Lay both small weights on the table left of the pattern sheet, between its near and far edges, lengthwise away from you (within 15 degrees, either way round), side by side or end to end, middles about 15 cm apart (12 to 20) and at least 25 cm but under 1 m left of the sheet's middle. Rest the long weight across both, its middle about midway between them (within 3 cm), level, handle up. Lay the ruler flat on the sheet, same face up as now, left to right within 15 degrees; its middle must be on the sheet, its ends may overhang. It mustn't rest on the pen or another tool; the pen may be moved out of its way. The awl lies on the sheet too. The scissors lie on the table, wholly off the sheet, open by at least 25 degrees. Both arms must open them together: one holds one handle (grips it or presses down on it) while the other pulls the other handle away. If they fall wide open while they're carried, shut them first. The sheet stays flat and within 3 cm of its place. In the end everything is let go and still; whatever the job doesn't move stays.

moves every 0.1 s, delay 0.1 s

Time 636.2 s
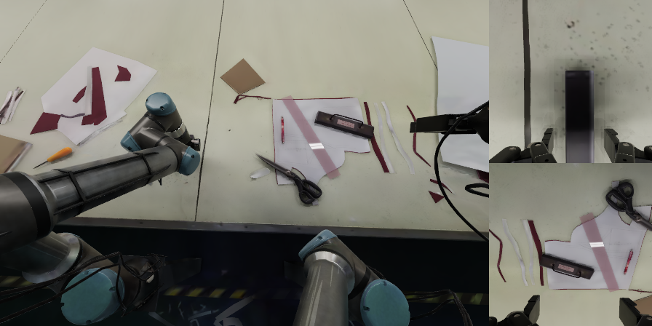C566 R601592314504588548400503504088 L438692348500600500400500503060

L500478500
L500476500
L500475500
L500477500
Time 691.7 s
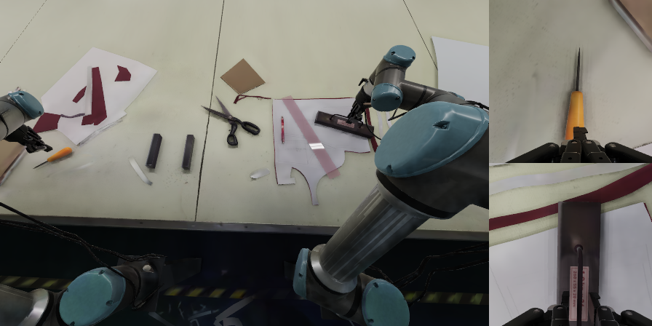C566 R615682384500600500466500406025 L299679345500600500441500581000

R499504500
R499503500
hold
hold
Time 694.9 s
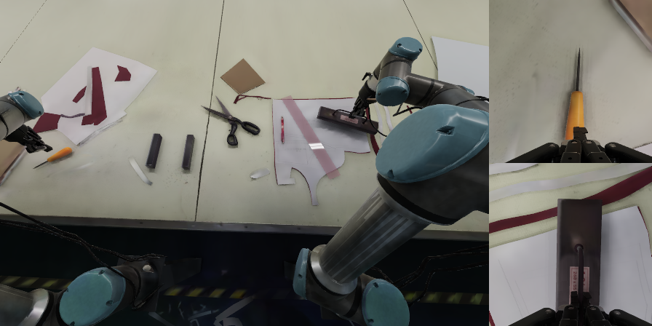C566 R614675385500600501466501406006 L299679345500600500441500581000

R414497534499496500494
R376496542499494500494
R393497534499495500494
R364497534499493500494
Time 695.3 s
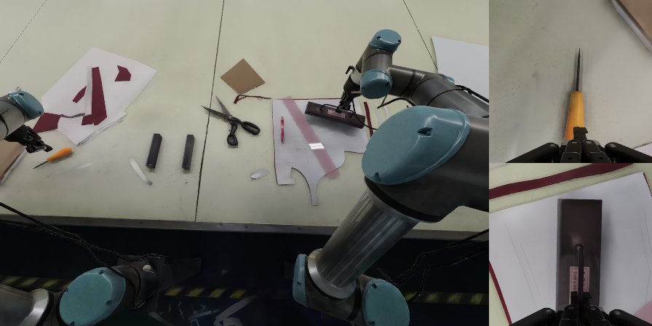C566 R597674392500600500469500405006 L299679345500600500441500581000

R396499522499495500494
R362497520499493500494
R392499513499495500494
R352497508500493500494
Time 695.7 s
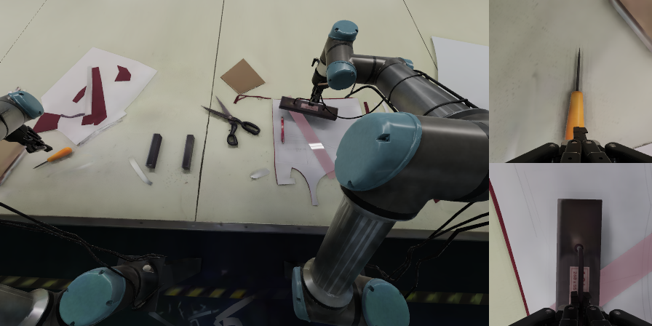C566 R564673400500600500474500403006 L299679345500600500441500581000

R383499503500495500494
R342498492500493500494
R376499490499495500494
R338498476499493500494
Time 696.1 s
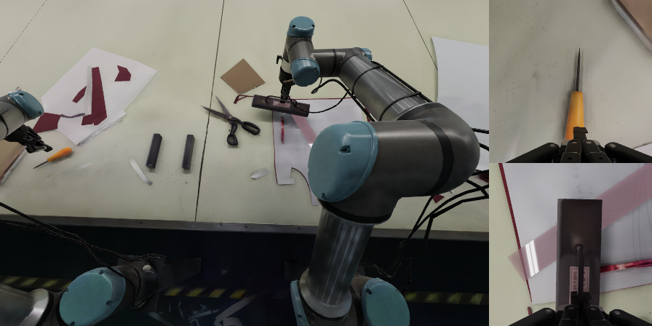C566 R532672401500600501479501402006 L299679345500600500441500581000

R374499477499494500494
R339499459499493500494
R376500464499494500494
R346500444499493500494
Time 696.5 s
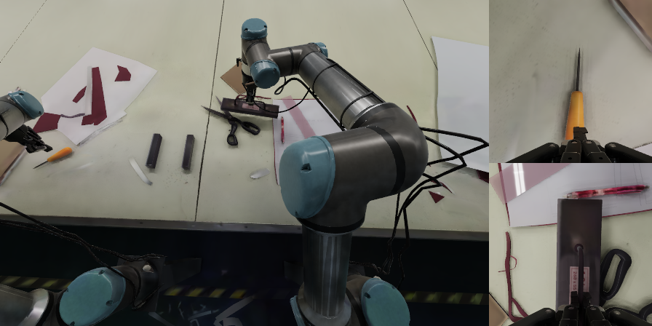C566 R497671394500600500484500401006 L299679345500600500441500581000

R383500453499495500494
R359500433499494499494
R393501446500495499494
R375501427500494499494
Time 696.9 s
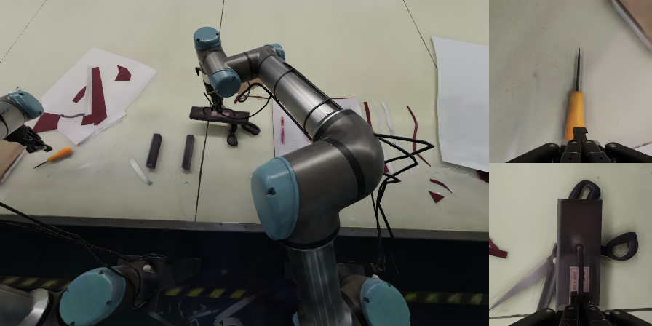C566 R465670382500600500489500401006 L299679345500600500441500581000

R407501442500495499494
R395501427500495500494
R395501419499495500494
R417502434499496500494
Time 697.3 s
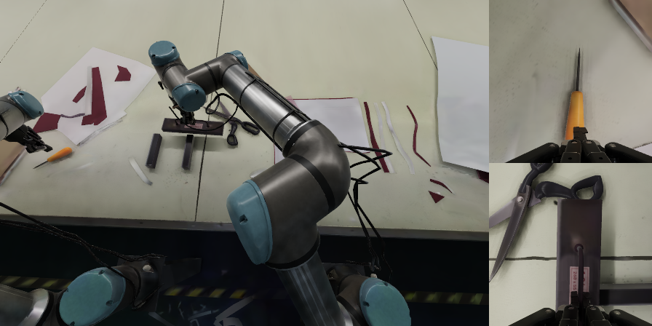C566 R440669367500600501493501400006 L299679345500600500441500581000

R424502435499496500494
R444503449499497499494
R462503464
R477503476
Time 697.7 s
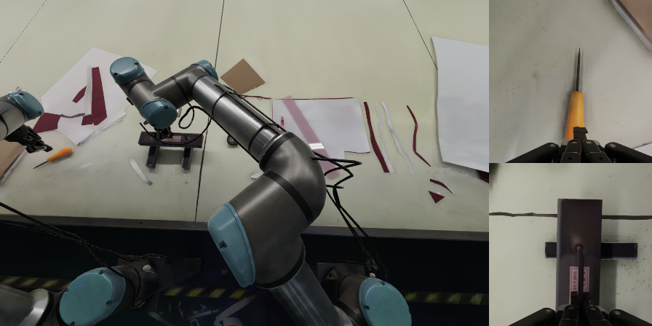C566 R423669352500600500497500400006 L299679345500600500441500581000

R488503487
R495503493
R498503496
R499503497
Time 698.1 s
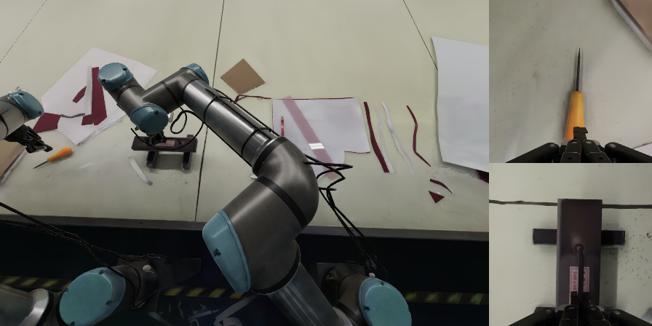C566 R420669349500600500497500400006 L299679345500600500441500581000

R500503498
R500502499
hold
hold
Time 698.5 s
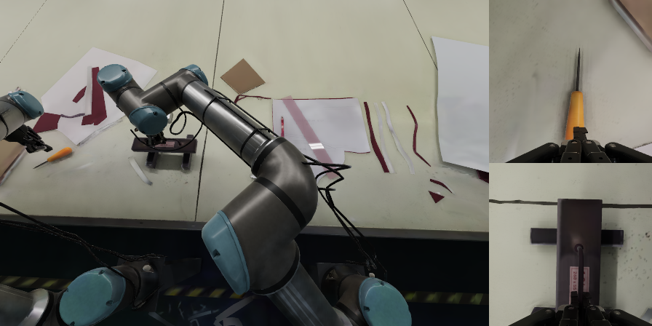C566 R420670349500600499497500400006 L299679345500600500441500581000

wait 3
R500506501
R500518501
R500525501
R501523500
R501517500
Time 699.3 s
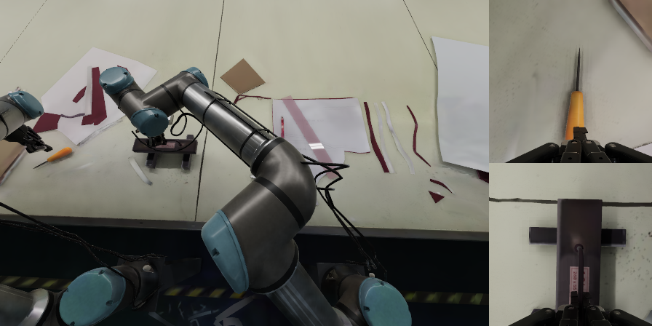C566 R419674349500600500497500400006 L299679345500600500441500581000

R501510500
R501506500
R501504500
R500502500
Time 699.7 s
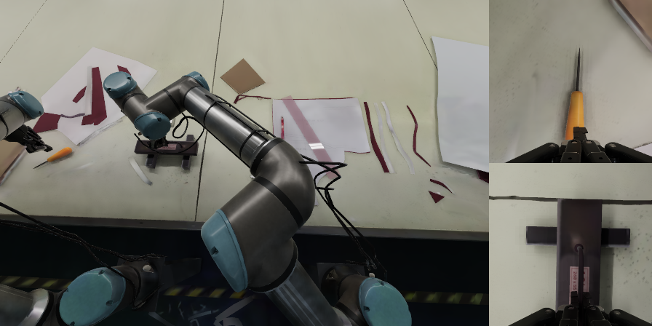C566 R420676349500600500497500400006 L299679345500600500441500581000

hold
hold
R500499500500500500540
R500499500500500500540
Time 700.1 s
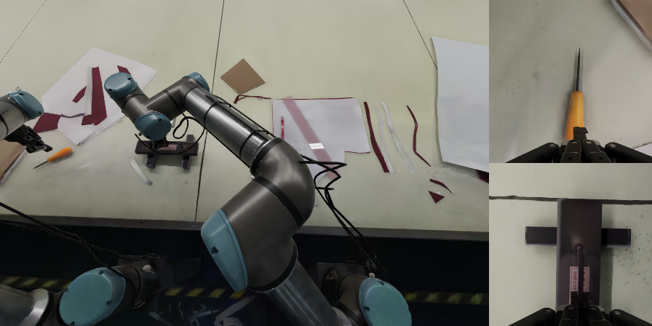C566 R420676349500600500497500400006 L299679345500600500441500581000

R500499500500500500540
R500499500500500500540
R500494499500500500540
R501488499500500500536
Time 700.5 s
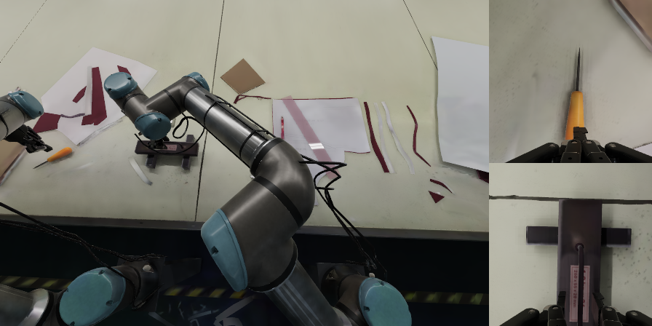C566 R420676349500600500497500400046 L299679345500600500441500581000

R501482499500500500522
R500480499500500500522
R500478499500500500511
R500477499
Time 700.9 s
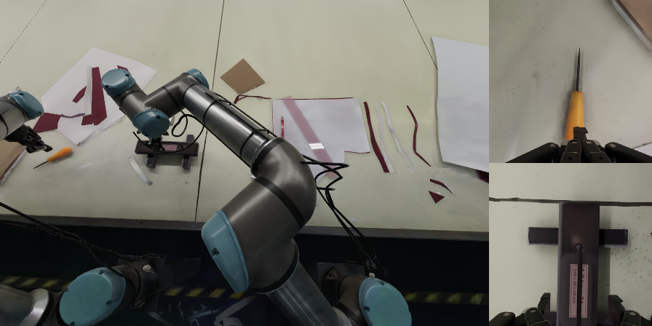C566 R420672349500600500497500400069 L299679345500600500441500581000

R500476499
R500475500
R500479500
R500485500
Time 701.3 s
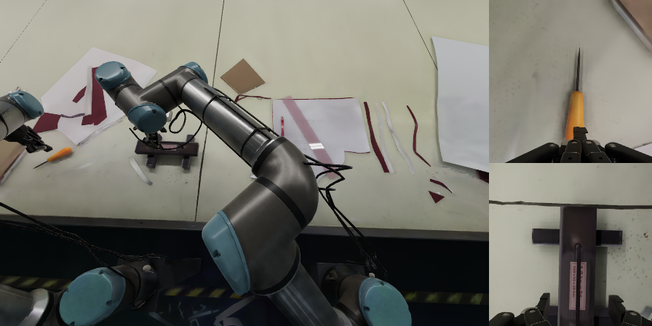C566 R420666349500600500497500400068 L299679345500600500441500581000

R500491499
R500495499
R500497499
hold
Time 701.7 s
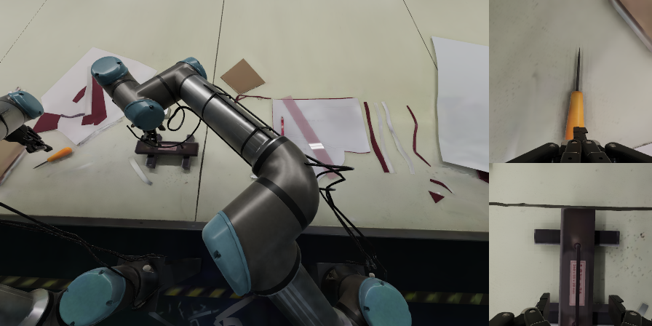C566 R420664349500600500497500400068 L299679345500600500441500581000

hold
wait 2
R507502506500502500500
R527504523500506500500
R560507546500514500500
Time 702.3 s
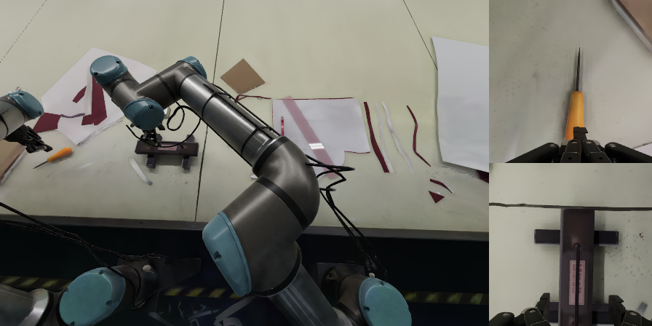C566 R420664349500600500496500400068 L299679345500600500441500581000

R600511570500522500500
R590510561500520500500
R622513572500526500500
R595511553500520500500
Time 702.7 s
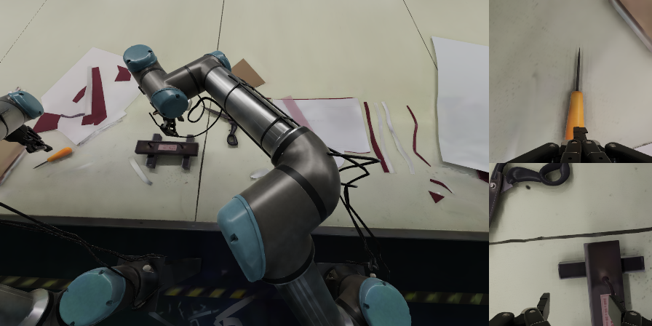C566 R441666364500600500481500402068 L299679345500600500441500581000

R631515560500528500500
R603512544500522500500
R642516548500530500500
R612513534500523500500
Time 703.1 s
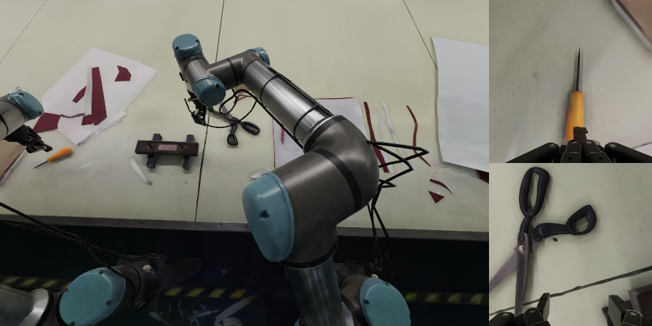C566 R468669377500600500461500408068 L299679345500600500441500581000

R650518532500530500500
R617514522500523500500
R650518515500531500500
R615515508500524500500
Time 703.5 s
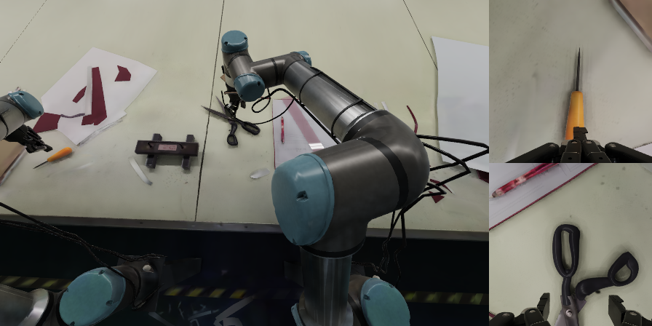C566 R500672385500600500442500419068 L299679345500600500441500581000

R643519498500530500500
R609515495500523500500
R630518484500528500500
R637520472500531500500
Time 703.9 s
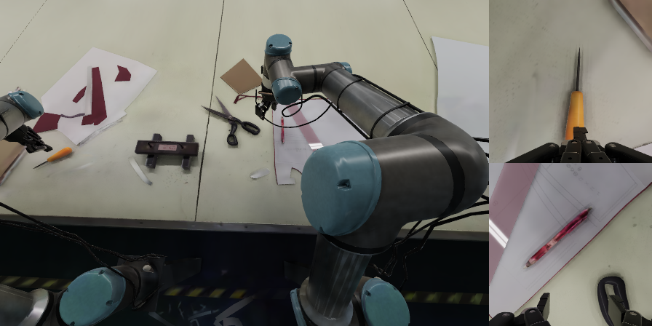C566 R531676385500600500425500434068 L299679345500600500441500581000

R611517475500525500500
R609517467500526500500
R594516466500523500500
R575513470500519500500
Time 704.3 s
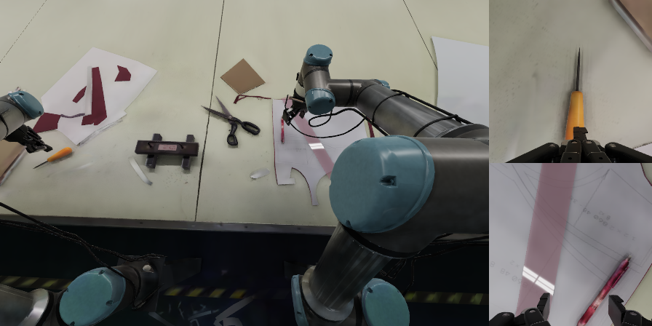C566 R559680378500600500412500452068 L299679345500600500441500581000

R552510477500513500500
R531506485500508500500
R517504492500504500500
R508502496
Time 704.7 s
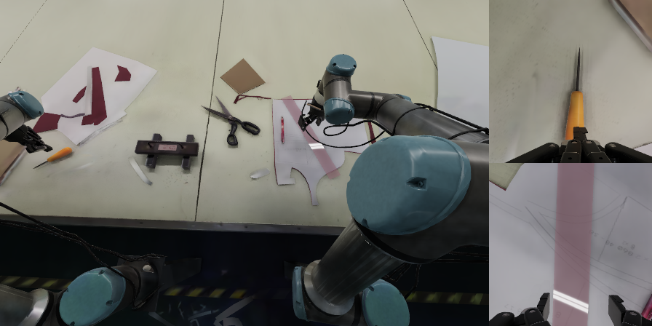C566 R571682373500600500407500462068 L299679345500600500441500581000

R504502498
R502502499
R501501499
hold
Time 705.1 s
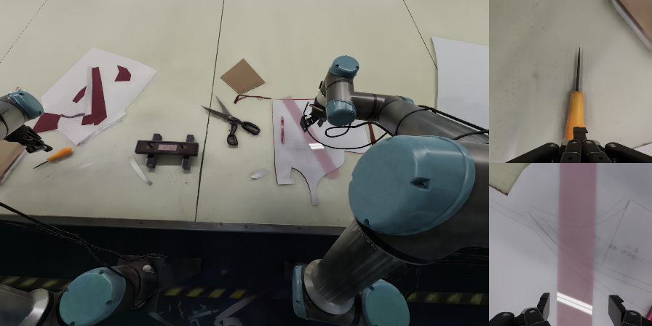C566 R572682373500600500407500463068 L299679345500600500441500581000

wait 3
R501513501
R502537502
R502549501
R502545500
R502532500
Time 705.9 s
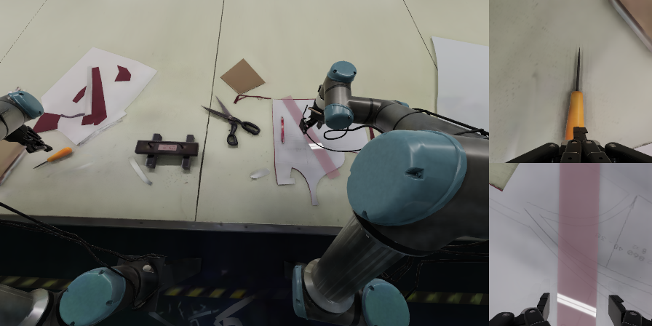C566 R572690373500600501407500463068 L299679345500600500441500581000

R501519499
R501511499
R500506499
R500504500
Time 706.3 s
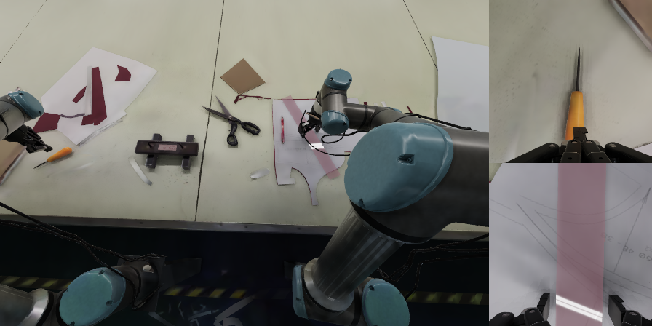C566 R573694373500600501407500463068 L299679345500600500441500581000

R500503500
hold
hold
hold
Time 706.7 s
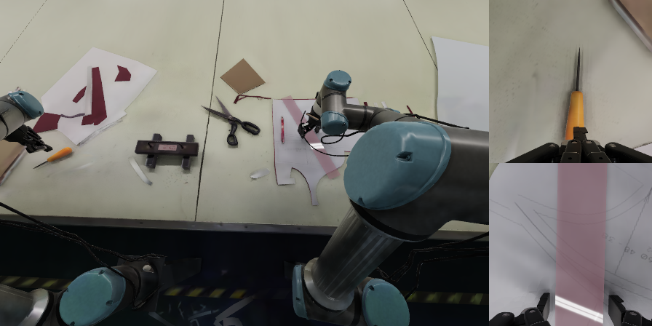C566 R573695373500600500407500463068 L299679345500600500441500581000

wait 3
R500500500
R500501500
R500503500
R500503500
R500503500
R500503500
R500502499
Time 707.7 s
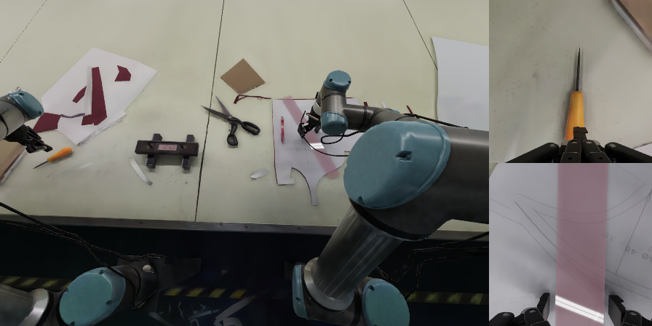C566 R573695373500600501407500463068 L299679345500600500441500581000

R500502499
R500502499
R500502499
R500502499
R500502499
R500502499
R500502499
R500502499
R500502499
R500502499
R500500499
R500497499
R500497499
R500497499
R500498499
R500498499
R500498500
hold
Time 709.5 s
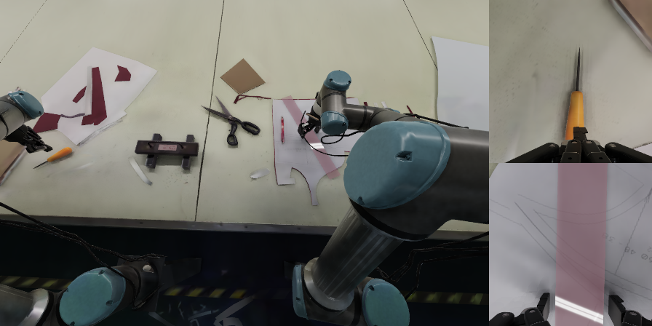C566 R573695373500600500407500463068 L299679345500600500441500581000

hold
hold
R500500500500500500468
R500500500500500500468
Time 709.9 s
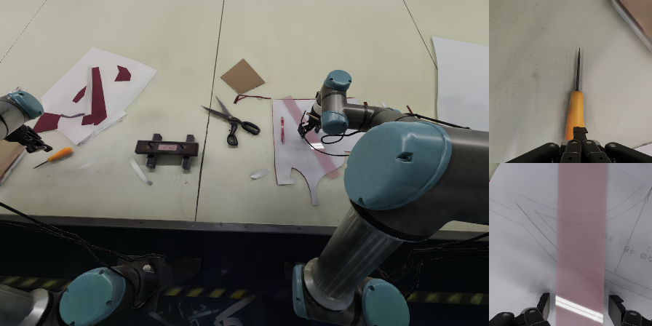C566 R573694373500600500407500463068 L299679345500600500441500581000

R500500500500500500468
hold
R500500500499500500482
R500501499499500500484
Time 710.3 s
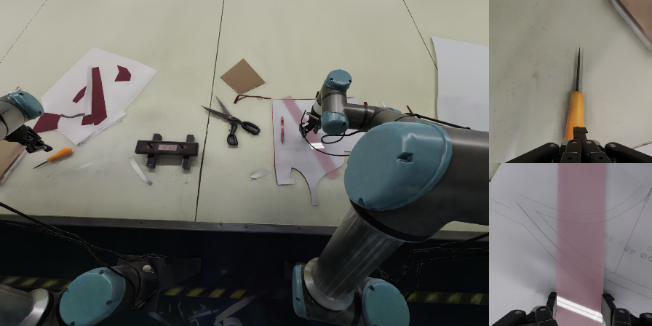C566 R573694373500600500407500463053 L299679345500600500441500581000

R500495500499500500484
R500489500500500500484
R500483500
R500478500
